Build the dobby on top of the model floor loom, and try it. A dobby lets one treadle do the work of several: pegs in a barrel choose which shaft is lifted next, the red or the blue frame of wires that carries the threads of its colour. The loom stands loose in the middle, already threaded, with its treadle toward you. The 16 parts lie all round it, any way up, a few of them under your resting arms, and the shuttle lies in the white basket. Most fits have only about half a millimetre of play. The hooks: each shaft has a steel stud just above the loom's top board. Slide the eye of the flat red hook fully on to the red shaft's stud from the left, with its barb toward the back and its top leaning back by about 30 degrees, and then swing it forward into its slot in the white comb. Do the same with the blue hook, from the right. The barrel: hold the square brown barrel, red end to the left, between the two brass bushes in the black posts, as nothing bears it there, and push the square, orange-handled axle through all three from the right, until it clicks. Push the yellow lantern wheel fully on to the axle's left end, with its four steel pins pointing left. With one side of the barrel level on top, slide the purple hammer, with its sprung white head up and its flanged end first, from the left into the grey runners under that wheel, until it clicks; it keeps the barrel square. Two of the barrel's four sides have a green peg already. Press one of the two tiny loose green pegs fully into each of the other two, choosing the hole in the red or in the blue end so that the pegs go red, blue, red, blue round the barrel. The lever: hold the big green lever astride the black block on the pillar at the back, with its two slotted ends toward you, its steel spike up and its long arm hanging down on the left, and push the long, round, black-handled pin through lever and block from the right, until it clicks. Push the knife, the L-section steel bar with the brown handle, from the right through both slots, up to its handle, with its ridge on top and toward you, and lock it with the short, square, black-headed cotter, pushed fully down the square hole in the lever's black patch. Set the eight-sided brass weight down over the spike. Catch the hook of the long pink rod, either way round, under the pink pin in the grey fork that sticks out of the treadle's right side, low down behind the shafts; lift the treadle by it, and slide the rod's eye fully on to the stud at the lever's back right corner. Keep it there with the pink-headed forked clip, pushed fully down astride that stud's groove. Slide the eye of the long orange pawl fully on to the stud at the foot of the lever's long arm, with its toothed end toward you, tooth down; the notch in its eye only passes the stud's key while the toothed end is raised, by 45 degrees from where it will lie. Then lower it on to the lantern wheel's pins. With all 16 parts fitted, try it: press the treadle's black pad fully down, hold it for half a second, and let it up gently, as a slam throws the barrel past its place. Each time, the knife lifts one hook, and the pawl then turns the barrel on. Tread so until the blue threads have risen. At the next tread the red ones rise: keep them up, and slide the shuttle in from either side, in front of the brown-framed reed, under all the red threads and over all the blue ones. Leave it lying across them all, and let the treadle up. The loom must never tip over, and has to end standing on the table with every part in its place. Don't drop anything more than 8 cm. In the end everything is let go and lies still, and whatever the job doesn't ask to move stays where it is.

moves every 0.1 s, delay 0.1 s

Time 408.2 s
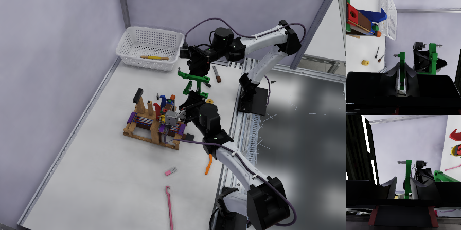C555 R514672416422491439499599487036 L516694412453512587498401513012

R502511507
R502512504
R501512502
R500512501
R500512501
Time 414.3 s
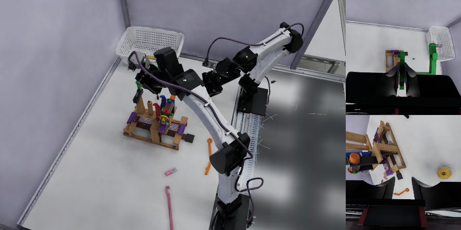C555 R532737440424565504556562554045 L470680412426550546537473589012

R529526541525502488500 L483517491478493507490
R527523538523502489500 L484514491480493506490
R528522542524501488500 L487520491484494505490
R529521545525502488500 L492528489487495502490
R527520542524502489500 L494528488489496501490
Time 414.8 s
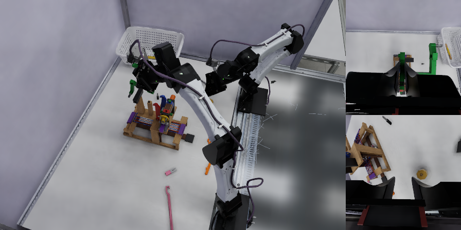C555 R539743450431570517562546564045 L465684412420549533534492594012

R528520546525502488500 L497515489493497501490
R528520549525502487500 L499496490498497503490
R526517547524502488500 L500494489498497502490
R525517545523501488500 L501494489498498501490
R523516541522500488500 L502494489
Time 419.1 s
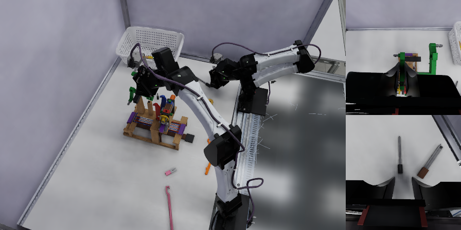C555 R553759484448566555572499569045 L464689410418551527531500595012

R492498494498497502500
R493498495498497502500
R493498496498497502500
R494497496498498502500
R495498498
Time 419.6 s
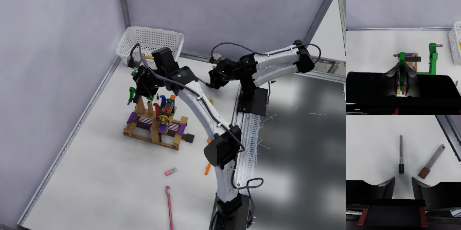C555 R552759483447566553571500571045 L464689410418551527531500595012

R497498499
R498498500
R499497500
R499498500
R500498501
R500498501
R500498501
R499498500
R499498500
R499498500
R500498501
hold
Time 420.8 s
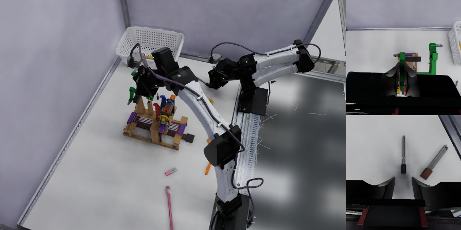C555 R551759482446567551570502571045 L464689410418551527531500595012

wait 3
R498504503
R496508505
R493512507
R492515506
R494516502500497499500
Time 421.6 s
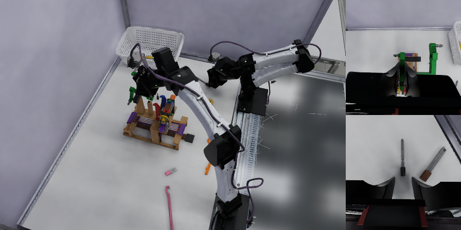C555 R549759484447566553572502569045 L464689410418551527531500595012

R496516501500496499500
R496515500500496500500
R497515500499497500500
R498515500499497499500
R498515500499497499500
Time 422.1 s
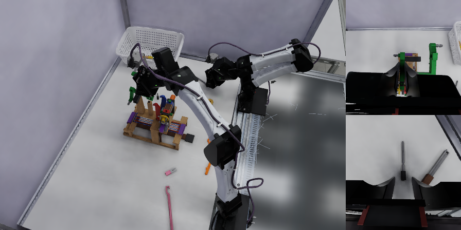C555 R547761486446565553572502570045 L464689410418551527531500595012

R499515500499497499500
R499515500499497498500
R500513499499497498500
R501511498500497499500
R502510497500497499500
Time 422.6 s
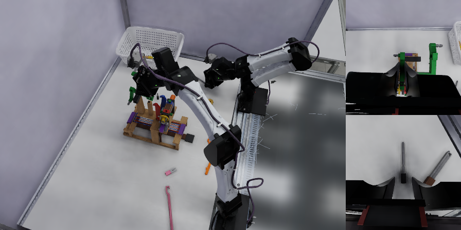C555 R546763487447566553571501570045 L464689410418551527531500595012

R503510497
R504510498
R504510498
R504509498
R502505498
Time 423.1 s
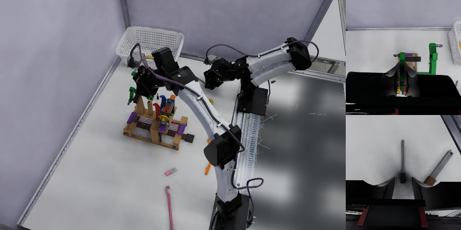C555 R547765487447566553571500571045 L464689410418551527531500595012

R500502499
hold
R500500499499500501460
R500500500499500500460
R501500500500500500469
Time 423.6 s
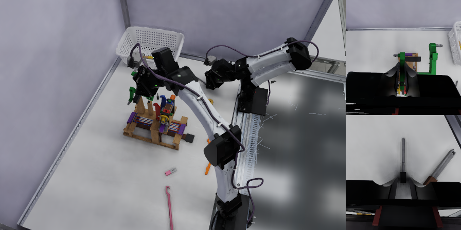C555 R547766486446567552570501572024 L464689410418551527531500595012

R501500500500500500485
R501500500500501500485
R501500501500501499485
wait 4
L499500497
L498500495500499500490
L498503495
R499498501 L498506496
L499509496
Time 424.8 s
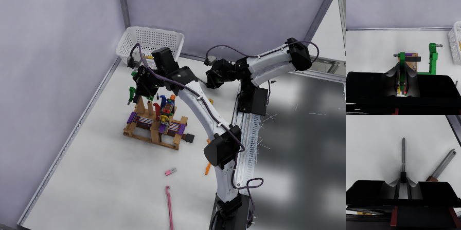C555 R547766486446567551569501572016 L464689410418551527531499595012

R499498501 L499507495
L500502494
L501501492
L502499492
L502498492
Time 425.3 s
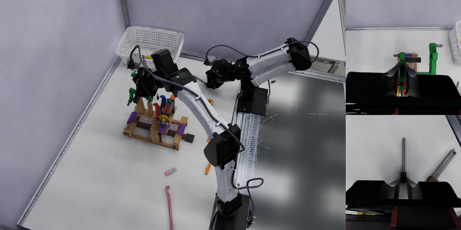C555 R547766486446567551569501572016 L463692411418551527531500595012

L502498492
L502497492
L502496492
L503496493
L503497495
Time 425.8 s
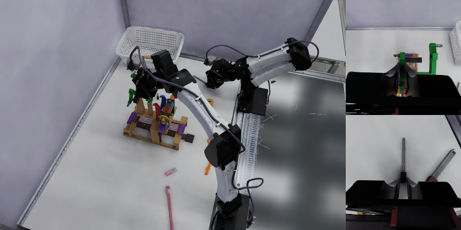C555 R547766486446567551570501572016 L463692410418551527531499595012

L502499497
hold
L499503502
L499503502
L499502502
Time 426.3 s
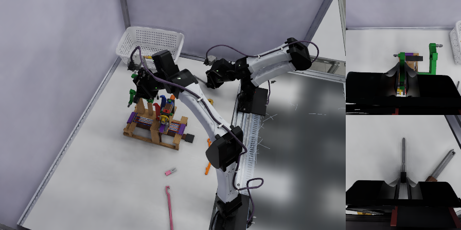C555 R547765486446567551570501572016 L464691408418551527531499595012

L499502502
L499502502
L499502502
L499502502
L499502502
L499502502
L499502502
L499502502
L499502502
L499502502
L499502502
L499504502
L500507503
L500508503
L500509503
L500507503
L500504503
L501504502
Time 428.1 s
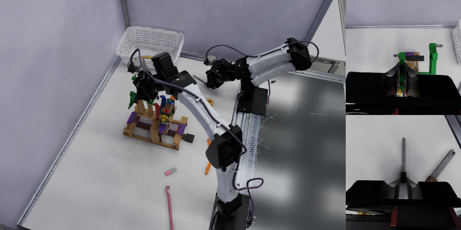C555 R547765486446567551570501572016 L464695409419552526531501595012

L501503502
hold
L502498500503500502490
L502496500503500503490
L502495500503500502490
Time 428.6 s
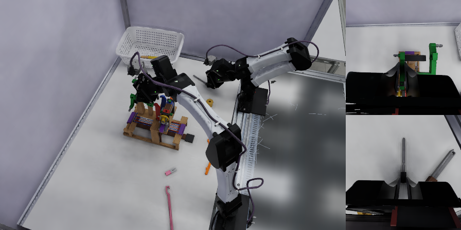C555 R547765486446567552570501572016 L463700410419553525531502595012

L503493499503500503490
L503490499504500503490
L503490499504500503490
L503490498504500503490
L503489499505500503490
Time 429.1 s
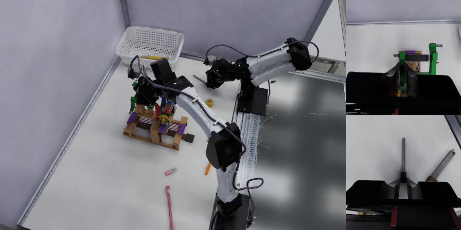C555 R546765486446567552570501572016 L463704410420554524531503595012

L504488499504500503490
L504487499504500503490
L504484500505500503490
L504485500505500503490
L504486500505500503490
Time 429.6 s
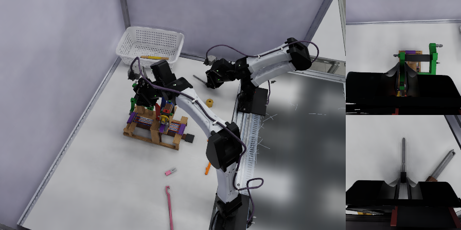C555 R546765486446567552570501572016 L463706410419554524530503595012

L504486500505500503490
L504486501505500503490
L505485501505501503490
L505485501505501503490
L506486501505501502490
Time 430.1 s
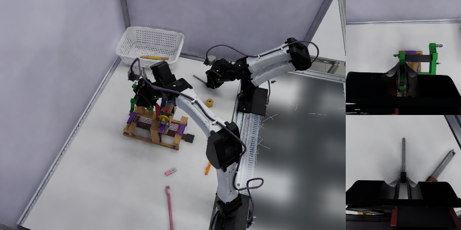C555 R546765486446567552570501572016 L463707410419554524530503595012

L506486501505501502490
L506487501505501502490
L506488501505501502490
L506489501505501502490
L506488501505501502490
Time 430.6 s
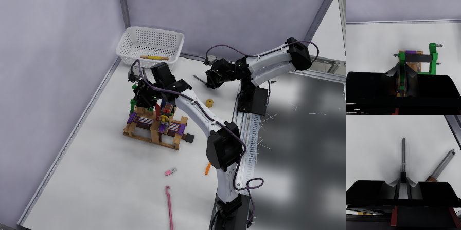C555 R546765486446567552570501572016 L462709410419554523530503595012

L506487502505501502490
L506486502505501502490
L506486501505501502490
L506487501505501502490
L506488501505501502490
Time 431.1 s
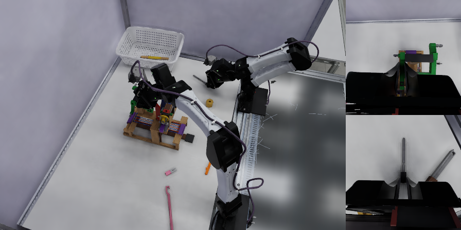C555 R546765486446567552570501572016 L462710410419554523530503595012

L505488500505501502490
L505489500505501502490
L505490499504501502490
L505491499504501502490
L505492499503501501490
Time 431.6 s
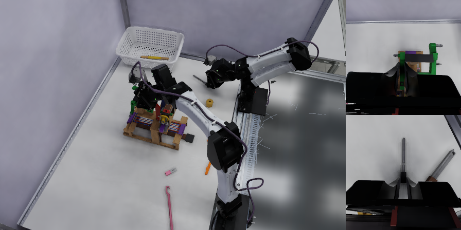C555 R546765486446567552570501572016 L462710410418552524530502595012

L504493499503501501490
L504494499
L505495499
L505495499
L505496499
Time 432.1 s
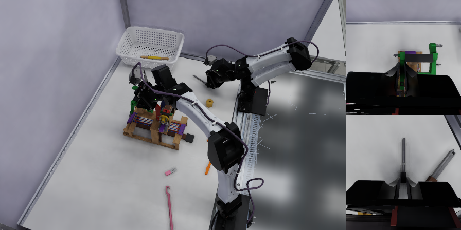C555 R546765486446567552570501572016 L462710410418552525530501595012

L505497498
L505498499
L505499498
L505500499
L505501499
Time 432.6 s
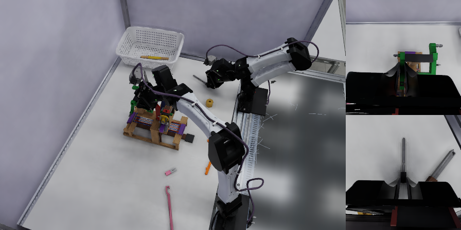C555 R546765486446567552570501572016 L462710410418551525530500595012

L506500499
L506501499
L506501499
L506501499
L505501498
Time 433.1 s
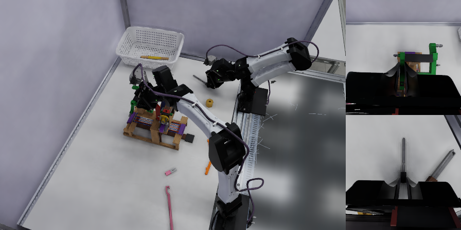C555 R546765486446567552570501572016 L462710410417550526530500595012

L504501498
L503501498
L503500498
L503500498
L502500498
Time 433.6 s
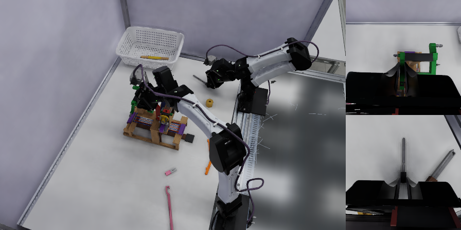C555 R546765486446567552570501572016 L463710410418550527530499595012

L501500498
hold
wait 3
R501497499
R501493498
R503487497
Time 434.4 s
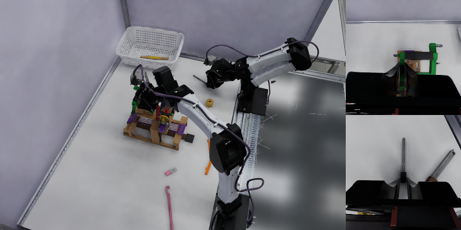C555 R546765486446567552570501572016 L464711410418551527531500595012

R506483496
R503476494502496499490
R500473492504493498490
R494471491508488497490
R488470490511483497490
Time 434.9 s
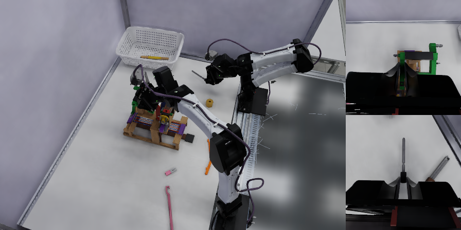C555 R543755485440562551568505573016 L464711410418551527531500595012

R484471490514479497490
R482474490516477497490
R479475490517475497490
R475475488517474499490
R471473487517473501490
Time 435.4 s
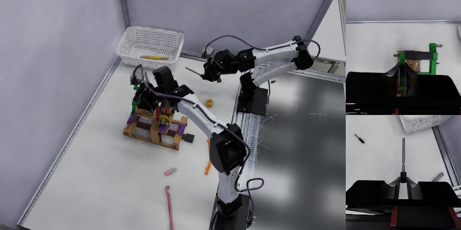C555 R537744482430555546551493586016 L464711410418551527531500595012

R469473485517472502490
R468473485518471502490
R468472485518471503490
R468472484518471503490
R468472484518471504490
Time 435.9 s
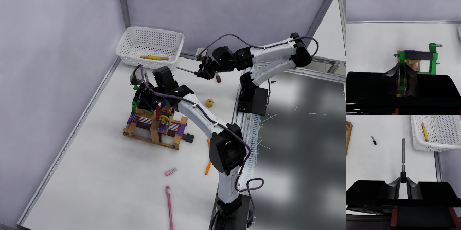C555 R528737479420548535526475593016 L464711410418551527531500595012

R467472485518471504490
R467472485519471504490
R467473486519471504490
R468473486519471505490
R468473487519471506490
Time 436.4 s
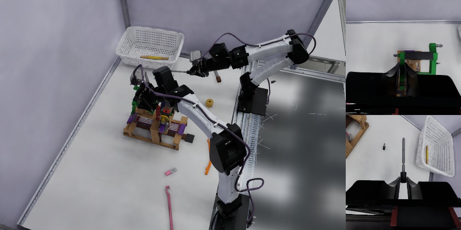C555 R518730476412544520499457590016 L464711409418551527531500595012

R468473487519471506490
R467474486519470506490
R467474486519470507490
R468474486519470507490
R468475486518469508490
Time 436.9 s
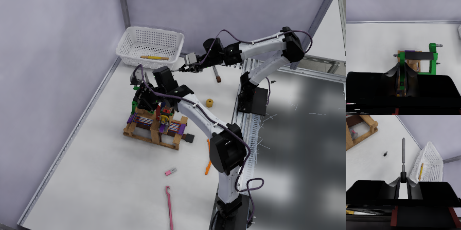C555 R508725475409541504476440577016 L464710409418551527531500595012

R468474486518469509490
R468475486517468510490
R469476485517468510490
R470475485517467511490
R470475484516467512490
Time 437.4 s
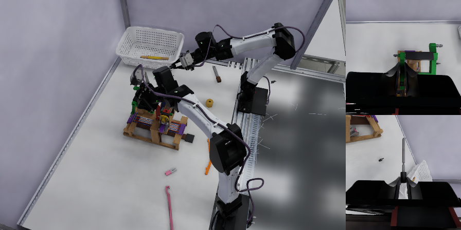C555 R497720475409538485460427556016 L464710409418551526531500595012

R471475484515467513490
R471476482514467514490
R472476480513467515490
R471475472513467516490
R473475466511469516490
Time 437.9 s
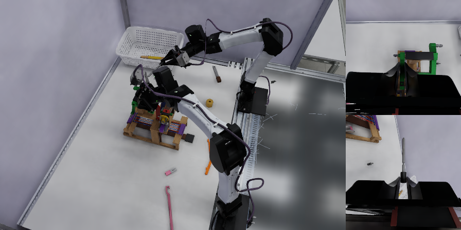C555 R485714474413533464455416531016 L464710409418551526531500595012

R481479468509474514490
R488483467506480511490
R494487464503485509490
R495489463502487507490
R495491467501489506490
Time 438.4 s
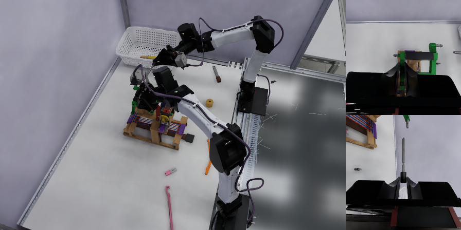C555 R477710468418528451461409515016 L464710409418551526531500595012

R497494477501492504490
R497496481501494503490
R498494482501495503490
R497494482500495503490
R497495482500495503490
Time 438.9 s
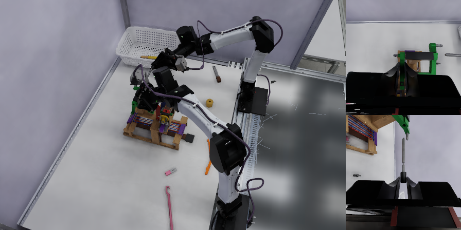C555 R476709462419526447462408513016 L464710409418551526531500595012

R497495482500496502490
R498496484500496502490
R499496487499496501490
R499496490499496501490
R499497492499497501490
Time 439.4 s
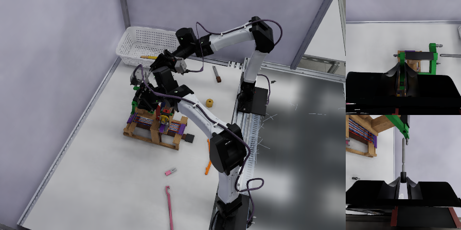C555 R475709459420526447463408511016 L464710409418551526531500595012

R500497491499497501490
R501497491499496501490
R501498491499496501490
R501498493499497501490
R501498494499497500490
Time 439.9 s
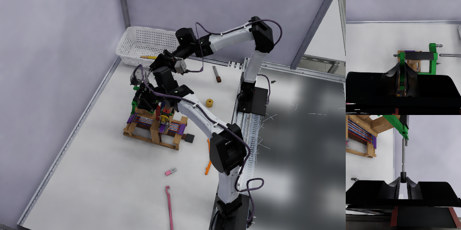C555 R475708458420525446464408511016 L464710409418551526531500595012

R501499496
R501500497
hold
hold
R500502501
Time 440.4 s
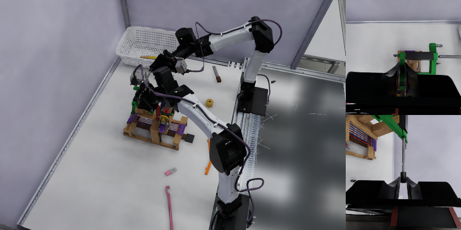C555 R475707457421524444464407511016 L464710409418551526531500595012

R500502501
R500502501
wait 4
R501502501
hold
hold
hold
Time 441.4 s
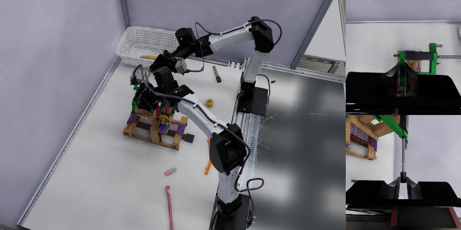C555 R475708456421525444463408511016 L464710409418551526531500595012

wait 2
L501499501
L502498501
L502498501
L502498501
L502498501
L502498501
L502498501
L502498501
L502498501
L501498501
L501498501
L500498501
L500498501
L500498501
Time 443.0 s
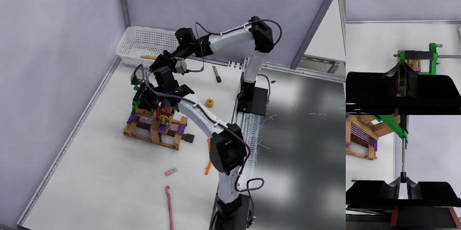C555 R475708456421525444463408511016 L464710409418551526530500595012

L500498501
L499498501
L499497502
L499497502
L499498502
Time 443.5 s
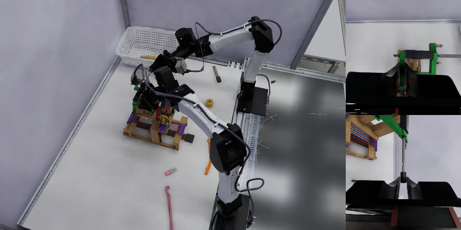C555 R475708456421525444463408511016 L464710409418552526530501595012

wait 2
R500500500
R499500499
R499500498
R499500498
R499500498
R499500498
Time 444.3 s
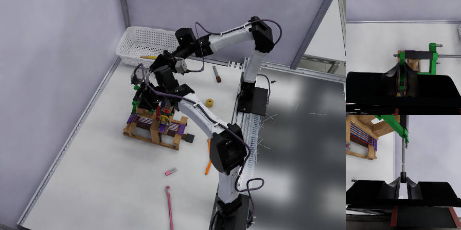C555 R475708457421525444463408511016 L464710409418551526530500595012

R499500497
R499500497
R499499497
R499500498
R499500499
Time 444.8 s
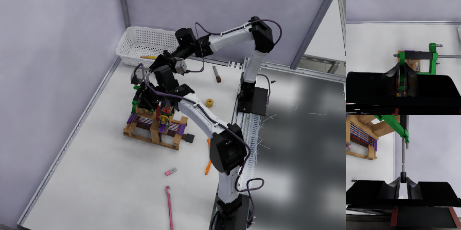C555 R475708456421525444463408511016 L464710409418551526530500595012

hold
R499500499
hold
R499499499
R499499499
R499499499
R499499498
R498499498
R498499499
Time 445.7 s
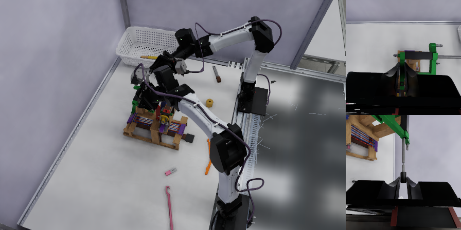C555 R475708455421525444463408511016 L464710409418551526530500595012

R498499498
R498499498
R498499498
R498499497
R498499497
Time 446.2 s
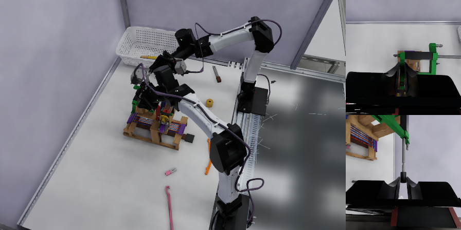C555 R475708455421525444463408511016 L464709409418551526530500595012

R498499496
R499499496
R499499496
R499500496
R499500497
